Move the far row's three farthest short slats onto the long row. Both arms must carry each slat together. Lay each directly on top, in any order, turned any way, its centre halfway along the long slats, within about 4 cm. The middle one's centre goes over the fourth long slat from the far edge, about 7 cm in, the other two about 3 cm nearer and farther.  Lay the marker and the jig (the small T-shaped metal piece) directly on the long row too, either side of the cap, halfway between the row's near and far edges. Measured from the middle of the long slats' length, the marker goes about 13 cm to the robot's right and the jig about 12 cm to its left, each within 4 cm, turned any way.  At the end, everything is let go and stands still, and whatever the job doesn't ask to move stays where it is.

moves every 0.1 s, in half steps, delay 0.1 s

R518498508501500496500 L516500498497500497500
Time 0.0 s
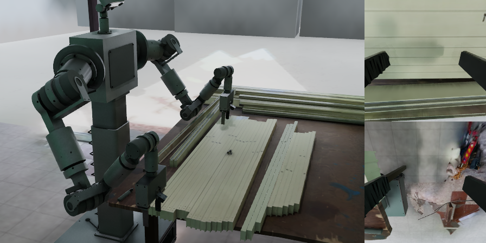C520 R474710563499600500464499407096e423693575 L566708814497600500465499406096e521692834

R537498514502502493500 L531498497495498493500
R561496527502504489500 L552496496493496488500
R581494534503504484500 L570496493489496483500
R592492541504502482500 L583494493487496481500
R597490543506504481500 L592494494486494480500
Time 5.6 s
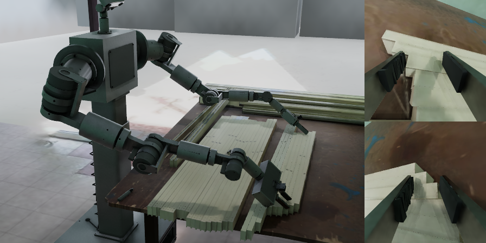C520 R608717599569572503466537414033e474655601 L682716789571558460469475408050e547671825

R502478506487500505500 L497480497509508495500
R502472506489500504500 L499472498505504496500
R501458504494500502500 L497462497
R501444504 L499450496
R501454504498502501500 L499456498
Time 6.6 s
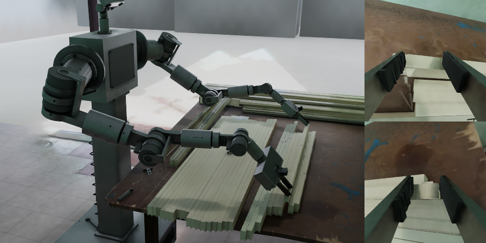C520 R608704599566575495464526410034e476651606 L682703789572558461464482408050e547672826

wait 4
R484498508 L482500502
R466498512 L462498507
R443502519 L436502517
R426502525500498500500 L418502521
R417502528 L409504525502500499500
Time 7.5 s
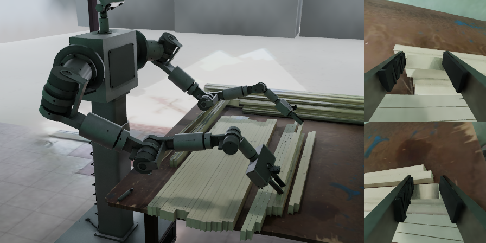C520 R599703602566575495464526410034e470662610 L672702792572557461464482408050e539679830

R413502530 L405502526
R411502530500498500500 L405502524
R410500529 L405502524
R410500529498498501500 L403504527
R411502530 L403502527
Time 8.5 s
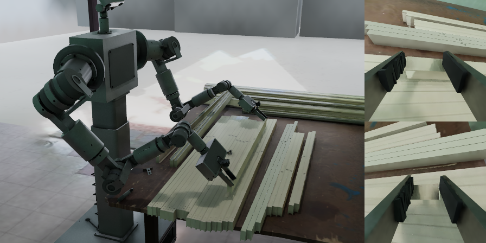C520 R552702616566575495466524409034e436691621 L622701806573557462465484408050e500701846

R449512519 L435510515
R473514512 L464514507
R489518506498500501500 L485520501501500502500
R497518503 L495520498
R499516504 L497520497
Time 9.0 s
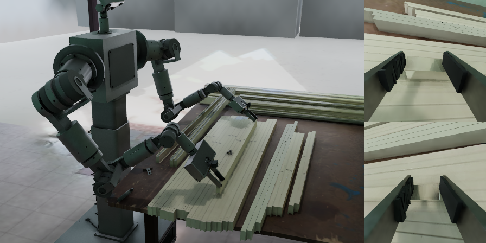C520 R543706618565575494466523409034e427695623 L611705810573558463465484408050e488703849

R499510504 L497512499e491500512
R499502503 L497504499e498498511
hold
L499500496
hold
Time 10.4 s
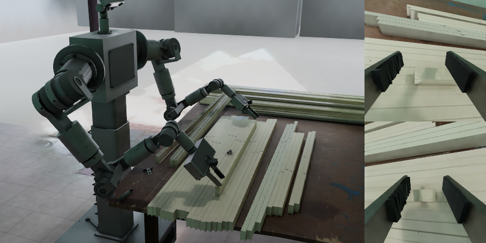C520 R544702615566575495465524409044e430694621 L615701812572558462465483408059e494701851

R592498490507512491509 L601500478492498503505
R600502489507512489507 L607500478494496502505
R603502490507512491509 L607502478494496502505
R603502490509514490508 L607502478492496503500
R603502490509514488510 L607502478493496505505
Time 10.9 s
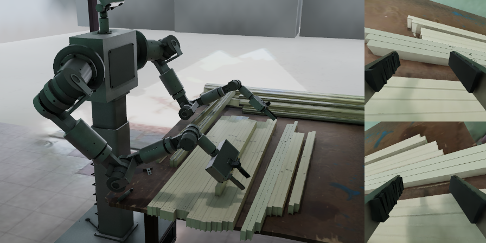C520 R570702612572569492458533416061e443686622 L642702806572558461468477408068e516695844

R603502490507512491507 L606502476494496502505
R601504486506510493507 L606504474494496502500
R600508482506510493505 L605508472495498504500
R587512481504506494500 L594510472
R576512481 L581512472498498501500
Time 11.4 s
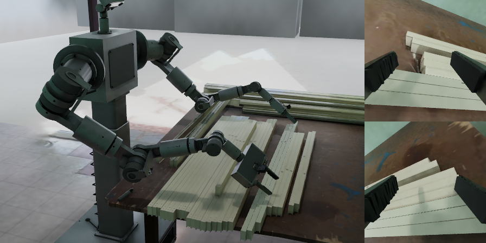C520 R597704609576564488453542422074e459673619 L670705799571558460472472408072e537681834

R568514477 L571516472
R564516477502502499500 L564516472
R550512480 L551514477
R537508484 L538508482
R518504491 L520504491
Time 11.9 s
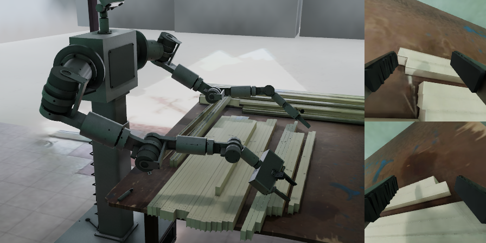C520 R613708603577563488453543423074e472658611 L687709793571558460473471408072e551667827

R505498496 L506498498
hold
hold
hold
hold
R498508494499500498483 L504510505500500500488
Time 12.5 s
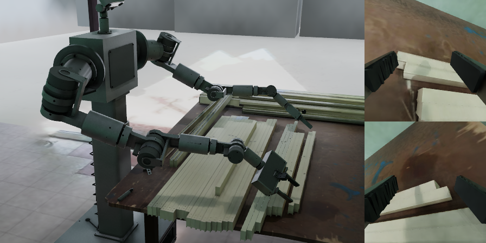C520 R614708603577563488453543423074e474655610 L688709792571558460473471408073e553664826

R493518488496500495483 L508518510500500500488
R492526484496502495475 L508522510500500500485
R492528484497502497480 L507524508500500500488
R494524489497500497489 L504522505
R498524494499500498495 L500518500
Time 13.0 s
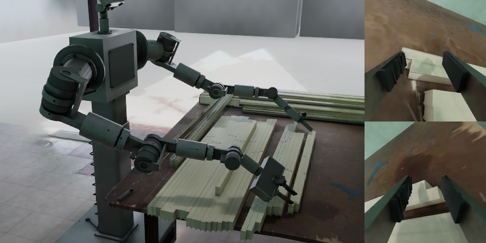C520 R613713599579560486454543423036e472659609 L690714794571558460472471408050e555662827

R500522500 L499514496
R501518502 L499512496
R502510506 L498506494
R503504508 L497502492
R503500509 L497502492
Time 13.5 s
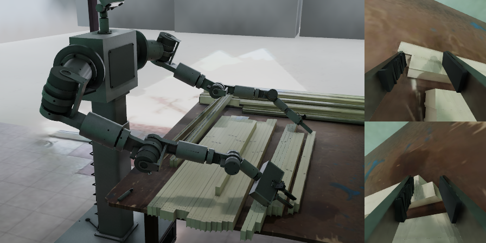C520 R613718599579559486454543423033e472658608 L690717793571558460472471408050e555662826

R503500509 L497500492
R502500506 L498500494
hold
hold
hold
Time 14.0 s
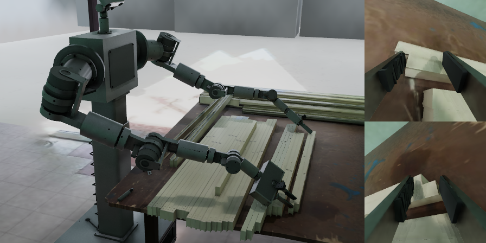C520 R614718600579559485454543422033e473657608 L689717793571558461472472408050e554662826

R499496503496496501500 L499498496502502499500
R499494504492494501500 L497494497505506496500
R500492506485490501500 L497490497509508495500
R500490506482486502500 L497490497511510494500
R500484506484486504500 L495480498509508495500
R498478507486488503500 L493474498506504498500
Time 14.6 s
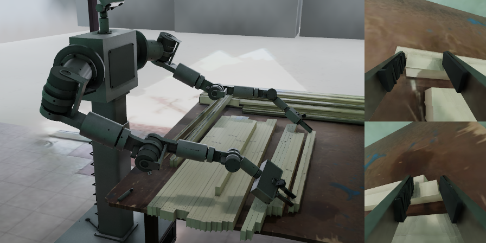C520 R613716601579559485460532414033e472658609 L689714792571558460465479408050e553663826

R494460507492494501500 L491462499
R492444507496498501500 L492450501
R494450507 L494458500501502497500
R496462506497498499500 L496468499
R498482505 L496486499
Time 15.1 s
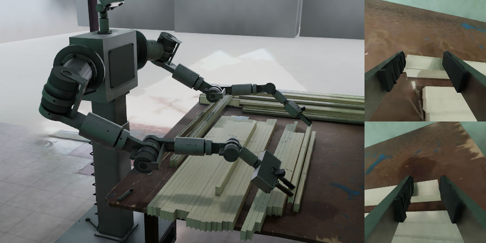C520 R612705602579560485463526411034e470661612 L687704793571558460464482409050e552666827

R499496504
hold
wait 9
R485498506 L484500502
R469498509 L465500504
R446502516 L440502509
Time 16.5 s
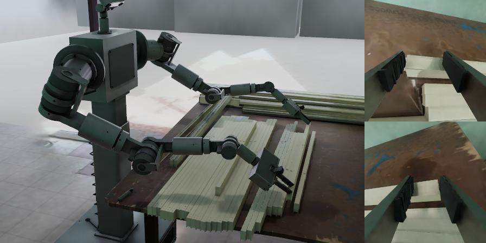C520 R609703602579559485463526411034e467665613 L684703793572557460463482409050e549669829

R428502518500496500500 L420502514
R418502521 L411504518
R414502521 L408502517500498500500
R412500522498498501500 L406502517
R412500522 L406504517
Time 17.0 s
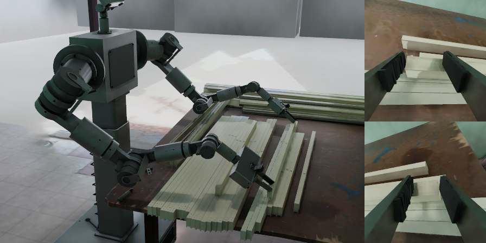C520 R592702606579559486465526410034e453680618 L665702797572557461464483408050e534684834

R413502523 L407502519
R412502522498496501500 L406502517503500501500
R412500522 L406502517
R412500522 L406502517
R414502521 L406502517
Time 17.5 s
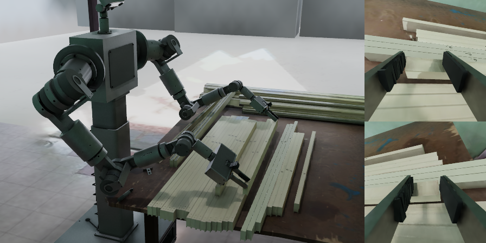C520 R566702612579559486466524409034e433692623 L638702803572558462464484408050e513696842

R418502520500496500500 L408502517
R438506516 L426506514
R455514512 L444512510500498500500
R476516509498498501500 L467516504
R489518506 L487520498
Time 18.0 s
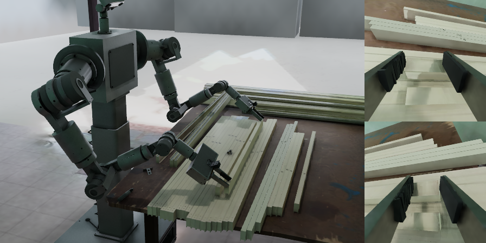C520 R549703615579559487468524408034e418698624 L619703808573558463465484408050e497702846

R497516503 L495518498
R499516503 L497518497
R499508504 L499512498
R499502504 L499504498
hold
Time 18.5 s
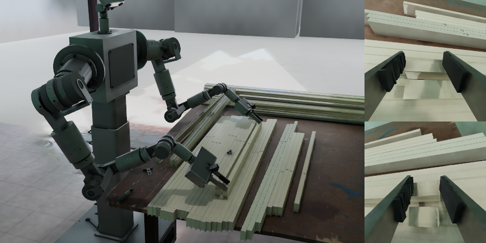C520 R548707615579560487468523408034e416699624 L618707808573558463465484408050e493702847

hold
R497496492 L503496508
R491494482 L507492519
R496474482500500500508 L513472517499502498509
R503458486500500500508 L517456511499500498509
R539468486504504499510 L551472499499500496510
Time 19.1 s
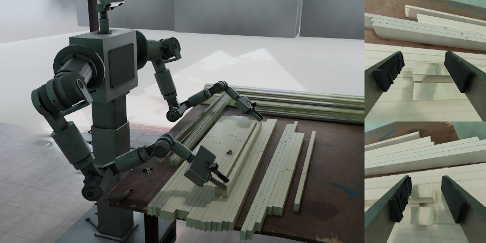C520 R547703613579560488468523408040e418698622 L620703810572558462464484408057e497701848

R570488483508508497508 L580492486498500494508
R589496482512510498510 L596502482496498495510
R598500481512510498508 L603504479496498495508
R599500481512510498509 L606504480495500493510
R599502479512510498507 L604504481495500493508
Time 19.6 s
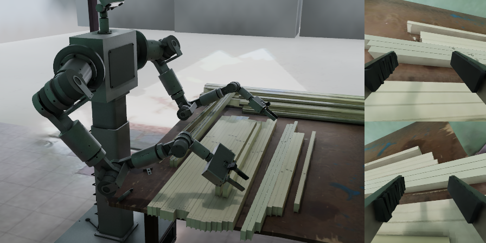C520 R568701608579559487462532413058e435691622 L643702806575553461464483408076e513696843

R599502479512510498510 L604504481496498495510
R599502481512510498508 L603504479496498495508
R599504479510508498507 L602506477498500494508
R595508476508508499505 L602510475498500494506
R583510476504506499500 L590512473
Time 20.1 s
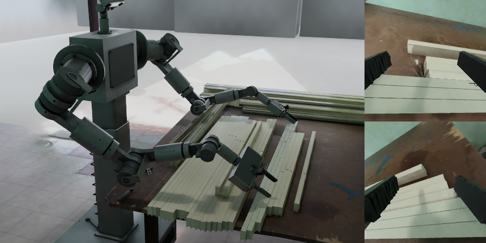C520 R595703602579560486455541421074e455677618 L671704800578547459464482409093e532686836

R571512478502502499500 L577514472
R564514477 L567514473
R561514475 L563516475
R549512482 L552514479
R537508484 L538508482
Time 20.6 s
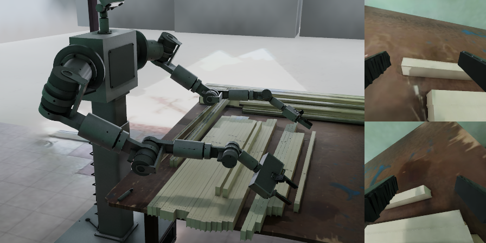C520 R613708597579559486454542422075e470661610 L690709793579547459464482409094e548671829

R520502491 L520502491
R505498496 L506498498
hold
hold
R497506491500500500488 L499514498497500499500
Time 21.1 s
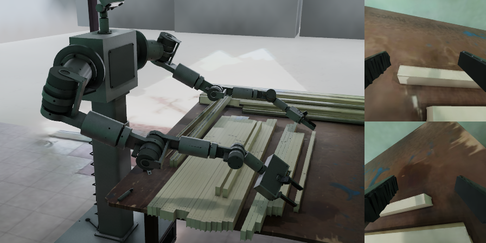C520 R616708595579559485454542422075e475654606 L693710792579547459464482409094e553665827

R493514481500500500488 L499526498
R491520476500500500478 L499530498
R490520474500500500482 L501530497
R491522476500500500483 L497520486498496507485
R492522479500500500488 L493508475494494513485
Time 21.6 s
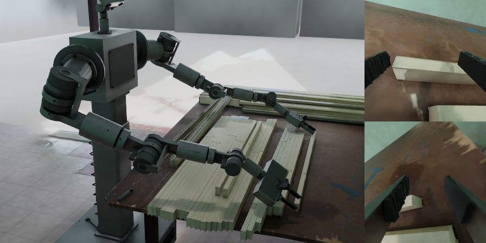C520 R614712590579559486454543422041e473657604 L693716791579547459464480409089e554663826

R494522489 L489504466493496515475
R497520497 L489502466493496515479
R501516502 L492500471496496512484
R504512505 L494500479497498510490
R503506508 L496500484
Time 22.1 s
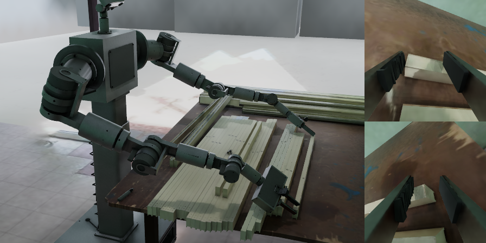C520 R614717588579559486454543422033e473657602 L691717783574554460471472409050e555661822

R502500506 L498500488
R503500508 L497500491
R503500508 L495500491
R502498506 L496500495
L499502496
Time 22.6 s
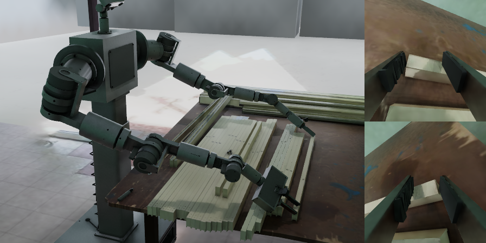C520 R614718589579559485454542422033e474655602 L690717781573555460472471409049e554661820

hold
hold
R501498504498496501500 L499496498501502497500
R499496504492494501500 L497494497505504496500
R499492504486490503500 L495492498509508497500
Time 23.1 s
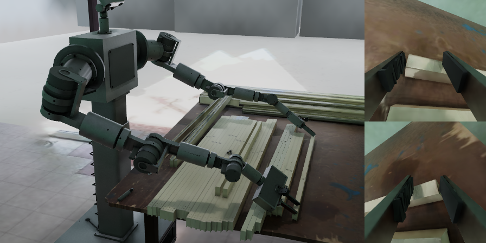C520 R614717589579559486455541420034e474655602 L690717781574554460470473408050e554661821

R500490506482484504500 L497488497512510493500
R498480505484486502500 L494478500509506495500
R492476507485490501500 L487474500506504498500
R485462512492494501500 L482462504
R479446512 L479452506
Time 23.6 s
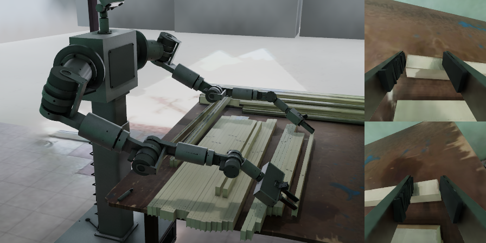C520 R613712590579559486463528411034e472659605 L688711782573555460464481409050e551665822

R483454511498498501500 L482460504
R486466509 L488472502
R494482507 L494486500
R499496504 L497496499
hold
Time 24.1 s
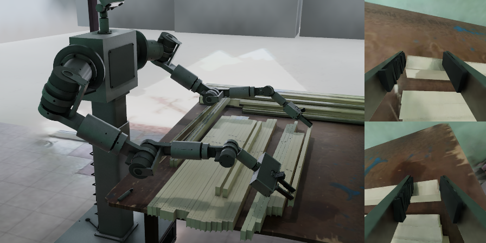C520 R609703592579560486464526411034e468665609 L685703783573555460464482409050e548669824

hold
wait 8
R484498510 L482500504
R468498516 L464500511
R445502524 L439502520502500499500
R430500530498498501500 L420502527
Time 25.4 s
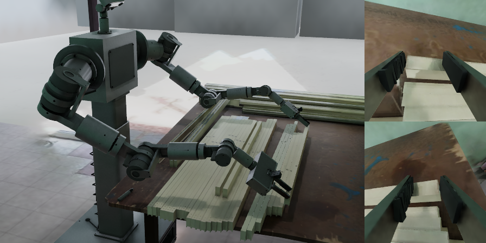C520 R604703594579560486464526411034e464669611 L679702785574555460464482409050e543675826

R421500533 L411504530
R415502535498496501500 L407502532
R413502536 L407502532
R413500536 L407502532500498500500
R414500538500496500500 L407502532
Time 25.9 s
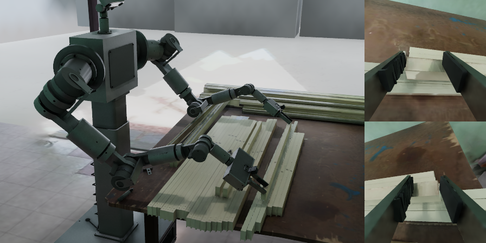C520 R585702601579560486465525410034e448683618 L658702793574555460464483408050e527689835

R413500536 L407504530
R417502535498498501500 L407502532
R418500537 L407502532
R434506530500498500500 L424506526500500500500
R453512522 L439510518
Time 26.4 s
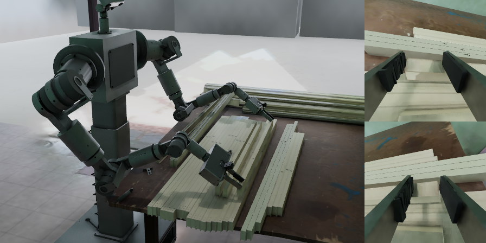C520 R561702610579560487467524409034e429694625 L632702802574555461465483408050e506699844

R473516512500498500500 L465516509
R490518508 L485520501
R498516505 L493520498500500500500
R499516504 L497520499
R499510504 L499512498
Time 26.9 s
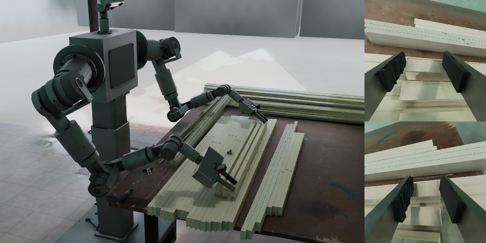C520 R556706612579560487468523408034e423696626 L625706805575555462465484408050e498701847

R499502504 L499504496
L499502496
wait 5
R497496492 L502500506
R491490482 L505498513
R486472484496496501508 L505488513
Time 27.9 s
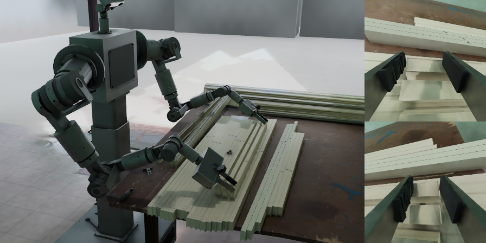C520 R555706612579560488468524408034e422696625 L626706805574554461465483408049e498701848

R484456491495494504509 L504476511
R465472502493486511505 L492468503504502501510
R447494511489478517500 L483464494506504504510
R440502511486474520500 L466478478509510507500
R439504514486474520500 L452490469514514510500
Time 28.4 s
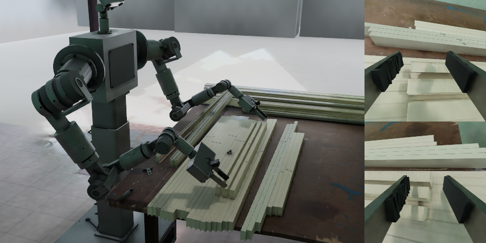C520 R547701612575566493477516404043e423697621 L624701806573557462463485408058e501700849

R439504514488474519500 L445496465517516511500
R437504515489474521500 L444496463515516512500
R437504515487474522506 L443496461515514512500
R439504514486474520506 L445494461517514511500
R439504514486474520500 L445494461517516511505
